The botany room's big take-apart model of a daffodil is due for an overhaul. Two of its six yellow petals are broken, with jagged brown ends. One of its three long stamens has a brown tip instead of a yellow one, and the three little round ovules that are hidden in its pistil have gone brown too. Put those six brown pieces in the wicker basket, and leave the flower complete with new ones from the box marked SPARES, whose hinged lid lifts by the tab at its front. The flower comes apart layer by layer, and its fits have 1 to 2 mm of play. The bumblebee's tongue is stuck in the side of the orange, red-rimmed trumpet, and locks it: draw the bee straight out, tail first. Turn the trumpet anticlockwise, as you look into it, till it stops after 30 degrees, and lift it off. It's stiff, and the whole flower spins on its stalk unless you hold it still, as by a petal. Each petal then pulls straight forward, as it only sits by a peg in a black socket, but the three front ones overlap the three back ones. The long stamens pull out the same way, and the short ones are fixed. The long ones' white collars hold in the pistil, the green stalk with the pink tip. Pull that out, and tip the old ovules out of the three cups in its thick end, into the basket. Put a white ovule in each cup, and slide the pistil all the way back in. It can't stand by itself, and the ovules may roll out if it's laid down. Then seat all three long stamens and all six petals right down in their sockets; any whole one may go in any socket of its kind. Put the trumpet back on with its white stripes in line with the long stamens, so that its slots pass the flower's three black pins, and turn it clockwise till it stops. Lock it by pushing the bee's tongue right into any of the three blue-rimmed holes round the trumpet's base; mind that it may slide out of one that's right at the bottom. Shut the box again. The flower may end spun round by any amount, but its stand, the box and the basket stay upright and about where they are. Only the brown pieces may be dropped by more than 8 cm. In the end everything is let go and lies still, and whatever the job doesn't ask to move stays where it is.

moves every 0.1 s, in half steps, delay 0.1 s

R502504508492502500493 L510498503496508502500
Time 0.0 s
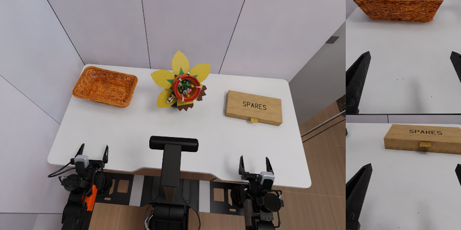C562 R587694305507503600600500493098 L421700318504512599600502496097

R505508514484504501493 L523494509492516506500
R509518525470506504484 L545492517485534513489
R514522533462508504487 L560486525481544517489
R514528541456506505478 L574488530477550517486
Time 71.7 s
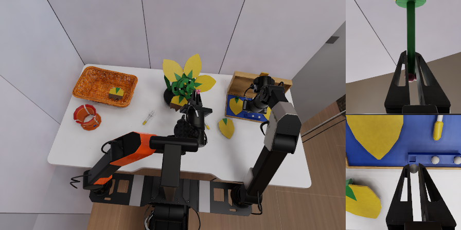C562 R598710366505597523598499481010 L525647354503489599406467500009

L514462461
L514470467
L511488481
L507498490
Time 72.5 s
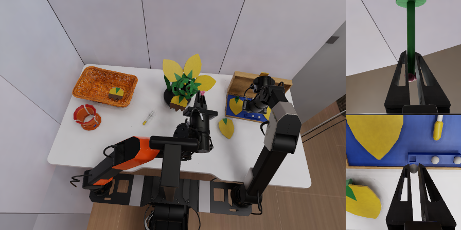C562 R598710366505597523598499481010 L527639347504489599405468500009

L502500496
hold
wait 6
L504502502505506510492
L508502506509512518492
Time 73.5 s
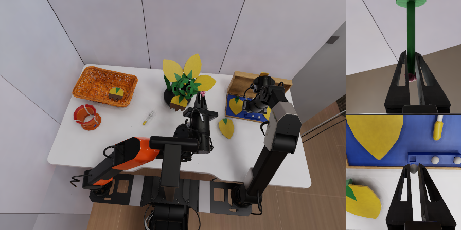C562 R598710366505597523598499481010 L528639347505488599405468501009

L511504509514520531492
L509498512518524537492
L501498516518526539492
L501498516518528539492
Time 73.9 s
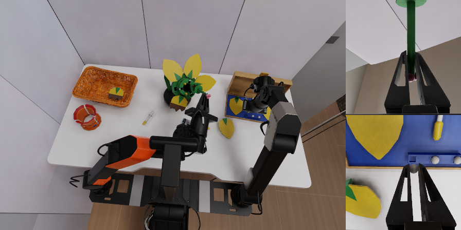C562 R598710366505597523598499481010 L532641346521482596414450510009

R488500495504498502500 L499500514516532539492
R473500492508496506500 L499502512516534537492
R445494483517490511500 L495506510508538532492
R423488478525486517500 L492508508499544526492
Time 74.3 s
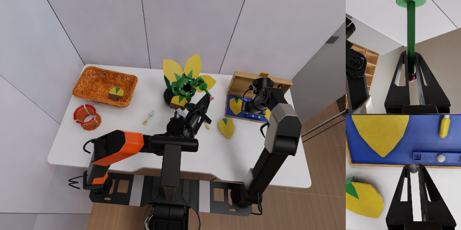C562 R595710365502596527598503483010 L537645347554482582440423523009

R408484469529480518500 L486512505489546519492
R404480467533478518500 L480512505479548513492
R396478464535474518500 L476516503471544514492
R394478462535470518500 L472518506467538514492
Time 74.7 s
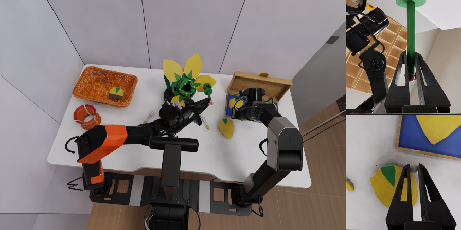C562 R577709360485589543598517498010 L538652346583500556466420549009

R394478460535468518500 L472516506467528516492
R396478460535468518500 L470518508467518518492
R402480460533468514500 L472522504465510520492
R408482463533470512500 L472528504465506522491
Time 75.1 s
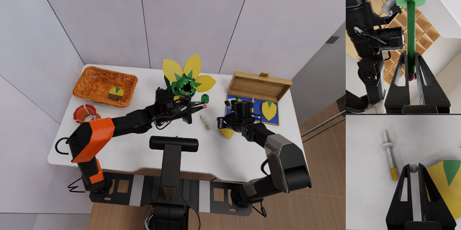C562 R556706353464574557593526525010 L535658345591524535489432573009

R414484467533472510500 L464538498455508521492
R418488467533474508500 L456552497443510519492
R424492470530476506500 L448558499437510514492
R428494472530476504500 L444558505434508506492
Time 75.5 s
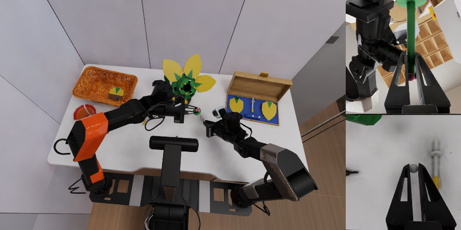C562 R538703347448557564585524548010 L528666341589544514505461592009

R434494476530478502500 L437562518451498515492
R438498476530480500500 L429568526465490526492
R443498479530484500500 L447550521479490523492
R443500481530486500500 L465530518491492519492
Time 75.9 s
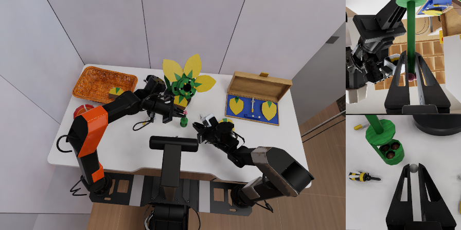C562 R526699343437539568576512564010 L516678343583556498507493600009

R455504487524488499500 L483512511498496508492
R465508490518492497500 L492504506
R482510495508496498500 L494502504
R492510494 L496500502
